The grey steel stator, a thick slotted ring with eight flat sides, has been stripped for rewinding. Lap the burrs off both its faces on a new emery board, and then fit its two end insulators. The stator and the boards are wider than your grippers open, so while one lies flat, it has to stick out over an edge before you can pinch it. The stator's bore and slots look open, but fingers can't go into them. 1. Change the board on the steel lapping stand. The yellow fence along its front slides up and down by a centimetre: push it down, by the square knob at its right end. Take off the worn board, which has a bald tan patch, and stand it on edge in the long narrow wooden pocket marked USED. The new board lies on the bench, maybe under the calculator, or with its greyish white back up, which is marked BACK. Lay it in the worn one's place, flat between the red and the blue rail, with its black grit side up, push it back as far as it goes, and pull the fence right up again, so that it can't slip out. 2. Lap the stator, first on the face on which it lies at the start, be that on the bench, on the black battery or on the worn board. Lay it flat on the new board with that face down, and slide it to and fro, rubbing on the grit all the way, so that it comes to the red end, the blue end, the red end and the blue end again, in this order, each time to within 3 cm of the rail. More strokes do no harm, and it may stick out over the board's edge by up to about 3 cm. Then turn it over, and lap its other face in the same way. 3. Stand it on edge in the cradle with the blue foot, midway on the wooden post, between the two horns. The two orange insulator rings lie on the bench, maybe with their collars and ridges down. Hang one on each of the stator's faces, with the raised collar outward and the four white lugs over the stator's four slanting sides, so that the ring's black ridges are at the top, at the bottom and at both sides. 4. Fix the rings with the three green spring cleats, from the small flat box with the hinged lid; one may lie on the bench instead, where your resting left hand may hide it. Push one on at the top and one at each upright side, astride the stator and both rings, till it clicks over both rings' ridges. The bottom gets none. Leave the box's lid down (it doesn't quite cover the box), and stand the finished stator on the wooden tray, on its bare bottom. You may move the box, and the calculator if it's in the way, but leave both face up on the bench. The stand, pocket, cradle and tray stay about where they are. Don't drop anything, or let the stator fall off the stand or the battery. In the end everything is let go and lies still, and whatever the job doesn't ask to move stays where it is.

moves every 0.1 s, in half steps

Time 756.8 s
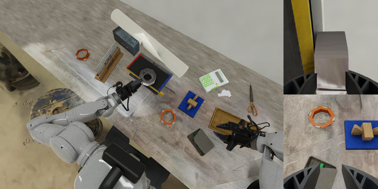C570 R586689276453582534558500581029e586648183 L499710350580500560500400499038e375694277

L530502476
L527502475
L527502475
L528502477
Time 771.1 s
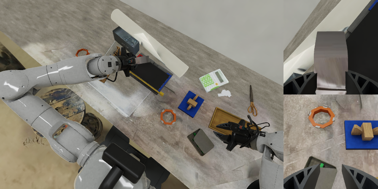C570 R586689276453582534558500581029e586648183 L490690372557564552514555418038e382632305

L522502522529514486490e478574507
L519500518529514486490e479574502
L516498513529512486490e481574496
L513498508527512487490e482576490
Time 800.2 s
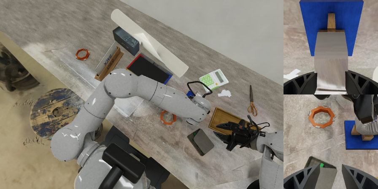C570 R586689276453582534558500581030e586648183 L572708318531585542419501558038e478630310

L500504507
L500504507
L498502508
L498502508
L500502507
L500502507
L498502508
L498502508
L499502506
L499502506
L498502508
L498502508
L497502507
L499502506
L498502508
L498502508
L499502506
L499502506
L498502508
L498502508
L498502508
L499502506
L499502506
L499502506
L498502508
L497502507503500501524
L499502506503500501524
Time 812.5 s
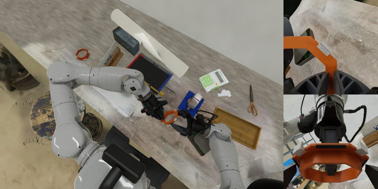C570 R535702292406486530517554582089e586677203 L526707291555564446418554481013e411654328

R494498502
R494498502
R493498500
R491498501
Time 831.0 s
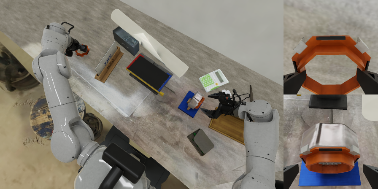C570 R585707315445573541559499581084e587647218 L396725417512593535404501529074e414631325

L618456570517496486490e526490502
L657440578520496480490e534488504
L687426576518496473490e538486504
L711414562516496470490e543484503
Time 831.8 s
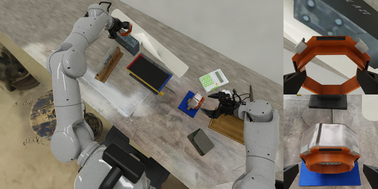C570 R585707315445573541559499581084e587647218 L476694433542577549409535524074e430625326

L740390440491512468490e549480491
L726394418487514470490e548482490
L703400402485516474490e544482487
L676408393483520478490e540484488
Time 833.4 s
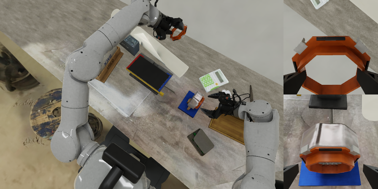C570 R585707315445573541559499581084e587647218 L545664397572566520431568524074e445622323

L555594456461484488490e512546521
L561618440446480488490e515562523
L561638419431476490490e517576525
L554648397419474494490e514584524
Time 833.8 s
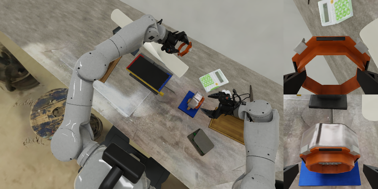C570 R585707315445573541559499581084e587647218 L557686384576565506437575483074e448634327

L547648371411474499490e510588519
L535636353405478505490e505590516
L526612339403484509490e504588509
L514584340406488510490e501584504
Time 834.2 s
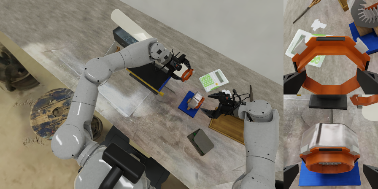C570 R585707315445573541559499581084e587647218 L564710354575561474441542431074e449650330

L506554350415494508490e497574502
L500528373426498508490e494562499
L498510406444500506490e496548498
L499502443466500503490e496530498
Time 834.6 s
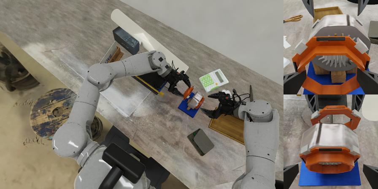C570 R585707315445573541559499581084e587647218 L564715332572547450442503419074e448661330

L499502477487500502490e499512498
L498500494
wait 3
L502500496
L507502493500502500490
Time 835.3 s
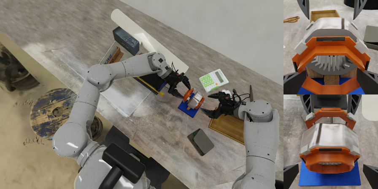C570 R585707315445573541559499581084e587647218 L564715329572546448441500419074e448662330

L510502493501504502490
L508502494
L507502496
L508500497
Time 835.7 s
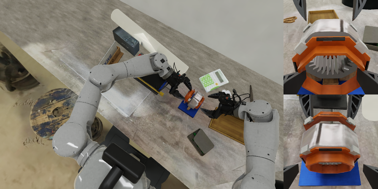C570 R585707315445573541559499581084e587647218 L565715328571546447440500420074e450662329

L508500497503500501490
L506500498
L506500498
L508500494
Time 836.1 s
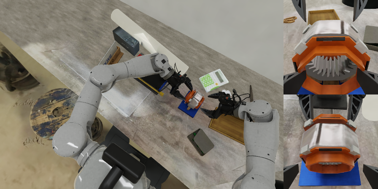C570 R585707315445573541559499581084e587647218 L567715327571547447440500420074e451662329

L508500494
L505500497
L506500498
L507500496
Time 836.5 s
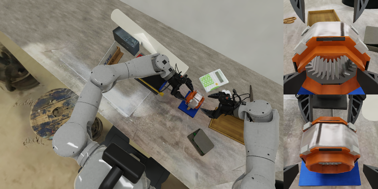C570 R585707315445573541559499581084e587647218 L568715326571547447440501420074e452662329

L508500497
L506500498
L505500497
hold
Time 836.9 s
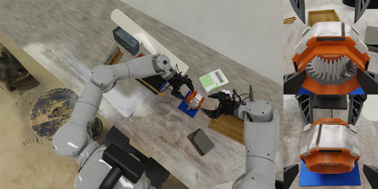C570 R585707315445573541559499581084e587647218 L568715326571547447440501420074e452662329

hold
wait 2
L502500499500502500514
L502500499500502500512
L500500500500500500510
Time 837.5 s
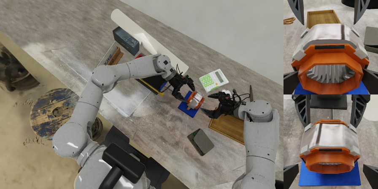C570 R585707315445573541559499581084e587647218 L569715326570547447439501421084e453662328

hold
L501500502
L503502501
L506502498
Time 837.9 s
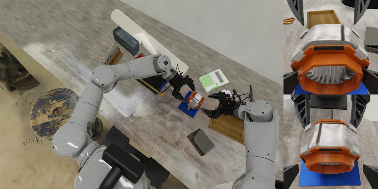C570 R585707315445573541559499581084e587647218 L569715325570547447439501420084e453662328

L506502498
hold
L501502504
L494502509
L486502514
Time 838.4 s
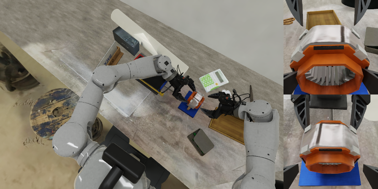C570 R585707315445573541559499581084e587647218 L569715325571547447439501420084e453662328

L487502513
L484494513
L482486512
L479462519
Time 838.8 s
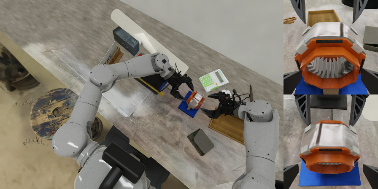C570 R585707315445573541559499581084e587647218 L567714327571547447440500420084e451662329

L477444520
L487456516
L496482508
hold
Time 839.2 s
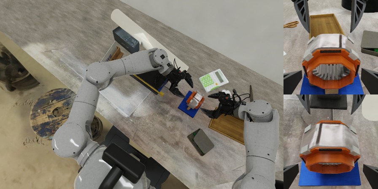C570 R585707315445573541559499581084e587646218 L564707329571547447440501420084e448658330

hold
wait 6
R503500498499500498500e500496500
R508500490498502494500e500488493
R514502481496504491500e501478483
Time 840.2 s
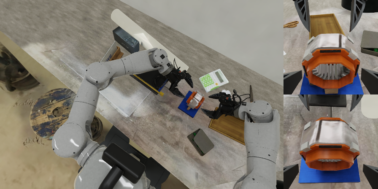C570 R586707314447574541559498581084e587646218 L564707329571547447440501420084e448658330

R520506468494504487500e501470473
R526510456493506486500e500464464
R533514445492510484500e498460453
R534520432491514482500e497458445
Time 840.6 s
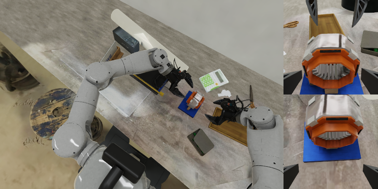C570 R592709305459582540564495577084e586638209 L564707329571547447440501420084e448658330

R529524421490514485500e494460437
R522530414491516489500e492466433
R517538410490518492500e488472431
R504542408492516496500e488478431
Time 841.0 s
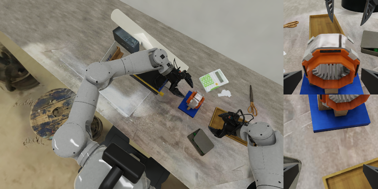C570 R597715288471587539572493569084e585631196 L564707329571547447440501420084e448658330

R490544413494516499500e485486431
R476544420495516503500e486494435
R463544429497514507500e486500439
R457540442498512508500e486504447
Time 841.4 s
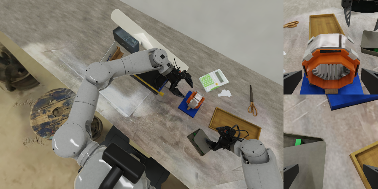C570 R593724273474588540580496560084e582630184 L564707329571547447440501420084e448658330

R455534453498510508500e489508454
R458526465500508507500e490508463
R463520477502504506500e492506474
R477512487e496504486
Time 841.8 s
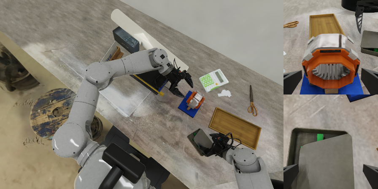C570 R586729266472587541583500557084e580631177 L564707329571547447440501420084e448658330

R489504495e498502494
hold
hold
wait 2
R497506502500502500506
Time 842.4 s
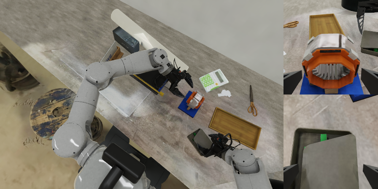C570 R585729266472587542583500556085e580631177 L564707329571547447440501420084e448658330

R496510505500502500506
R493512504
R493510504
R493508504
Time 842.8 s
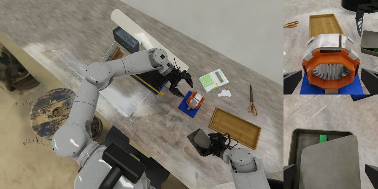C570 R584731267472587542583500556089e581632177 L564707329571547447440501420084e448658330

R496508505
R496508505
R498506504
R499506503
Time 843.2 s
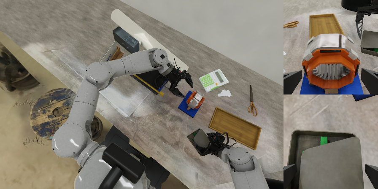C570 R583733268472587542583500556089e582633178 L564707329571547447440501420084e448658330

R499506503
R499506503
R501504504
R501504504
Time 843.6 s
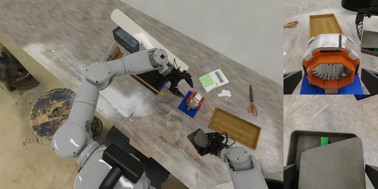C570 R583734268472587541583500556089e582633179 L564707329571547447440501420084e448658330

R501504504
R499504503
R499504503
R499506506
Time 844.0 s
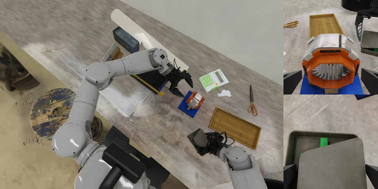C570 R582735269472586542583500556089e582634180 L564707329571547447440501420084e448658330

R499506506
R501504502
R501500502
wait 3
R503500501500500500494
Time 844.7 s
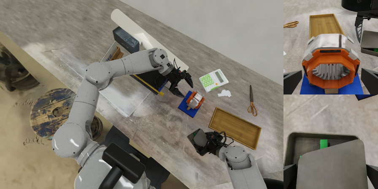C570 R582736269472586542583500556088e583634181 L564707329571547447440501420084e448658330

R502500499500500500494
R502500499500500500488
R500500500500500500488
R500500500500500500488
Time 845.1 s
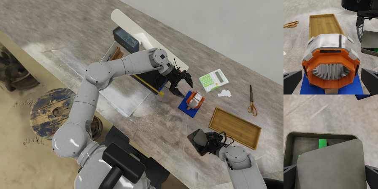C570 R582736269472586542583500556080e583634181 L564707329571547447440501420084e448658330

R500500500500500500488
R500500500500500500494
R500500500500500500494
R500500500500500500494
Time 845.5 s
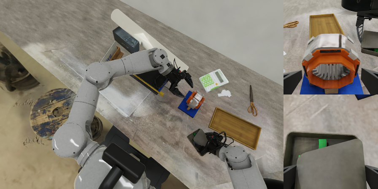C570 R582736269472586542583500556080e583634181 L564707329571547447440501420084e448658330

R500500500500500500504
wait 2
R500496500494500506490
R500494500488500515490
R506490501485500522490
R506490501482500524490
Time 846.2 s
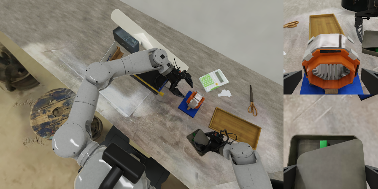C570 R581734269463586536582513556080e584633186 L564707329571547447440501420084e448658330

R507490503482500524490
R507490503482500524490
R509490503482500524490
R509490503480500525490
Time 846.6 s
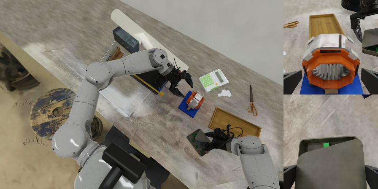C570 R581732269444580523577538552080e586633199 L564707329571547447440501420084e448658330

R511490505482500527490
R511492505483500525490
R508498504489500512490
R505500504
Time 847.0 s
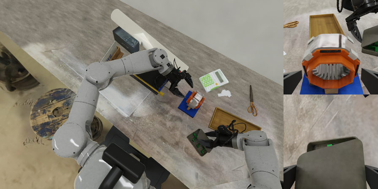C570 R582730269434573516570553548080e586637210 L564707329571547447440501420084e448658330

hold
hold
hold
R503502501500500500514
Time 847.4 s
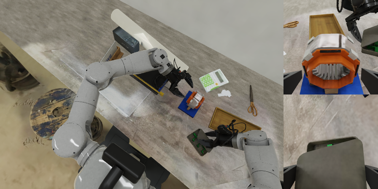C570 R583730270434573515570553547081e586636210 L564707329571547447440501420084e448658330

R503500501500500500511
R500500500500500500508
hold
R511468498
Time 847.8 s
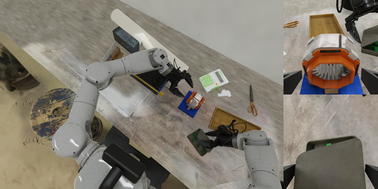C570 R583730270434574515570553547089e586637210 L564707329571547447440501420084e448658330

R519440497
R517456501
R506488498
R499500496
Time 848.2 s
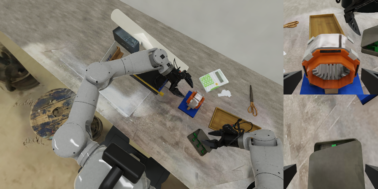C570 R585723269434574515570553547089e586634208 L564707329571547447440501420084e448658330

hold
hold
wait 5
R501498497510498493460
R499496496518496488460
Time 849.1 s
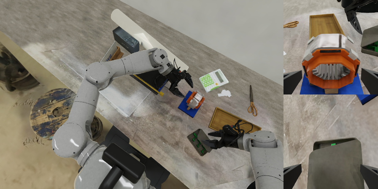C570 R586723269436575517571550549077e585633206 L564707329571547447440501420084e448658330

R496490491525496483460
R494488487527496480473
R490486488529496478486
R489486491531496477495
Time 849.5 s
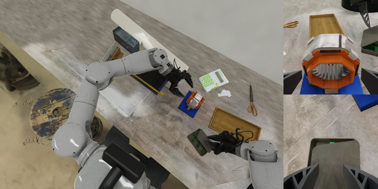C570 R586721267447580529576529558032e584631190 L564707329571547447440501420084e448658330

R489486491532496479500
R489486491532498479500
R488486493532498479500
R486484493532498479500
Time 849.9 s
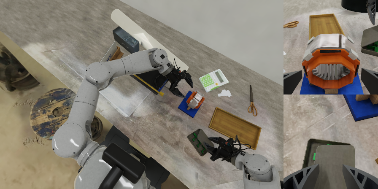C570 R584718265462579548577498564031e578635169 L564707329571547447440501420084e448658330

R490488488528500477500
R494492480524500475500
R493494478524500475500
R493496478526500473500
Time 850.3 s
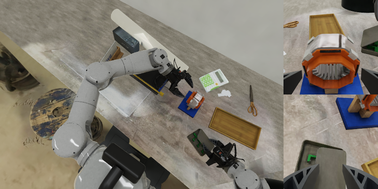C570 R583716263474574562574474562031e570626163 L564707329571547447440501420084e448658330

R493500478526500473500
R490502478524500475500
R491506479522500476500
R491508482519502478500
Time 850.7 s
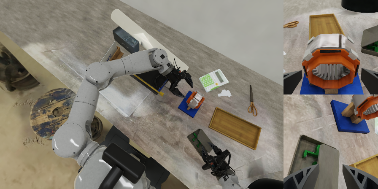C570 R582716260489563577565446554031e563620159 L564707329571547447440501420084e448658330

R493508486514502486500
R492508488512500490500
R498508489513502487500
R493508490511502488500
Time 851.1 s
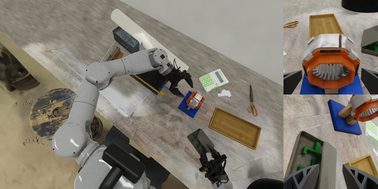C570 R581718257496556583559435547031e562620158 L564707329571547447440501420084e448658330

R494510492509502489500
R497506495506500494500
R498506497507500496500
R501504497509502492500e512496514
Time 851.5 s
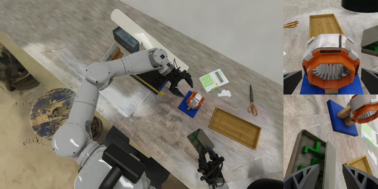C570 R581719257500551586555428543031e563621157 L564707329571547447440501420084e448658330

R501508494507502493500e515494519
R498510494506500494500
R501508494506502494500
R501508494506502494500
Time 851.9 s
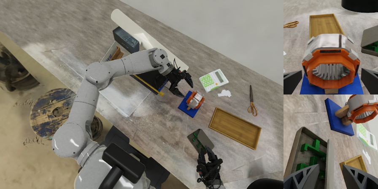C570 R581720256503547588552424539031e565621159 L564707329571547447440501420084e448658330

R501508494506502494500e515498519
R502508496506502494500e518498524
R502510496506502491500
R505508497508502490500
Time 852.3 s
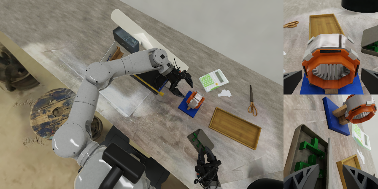C570 R581721256507542591547419534031e568623162 L564707329571547447440501420084e448658330

R504508495506502491500
R505508497506502491500e519508518
R505508497507502493500e523508523
R502510496504500495500
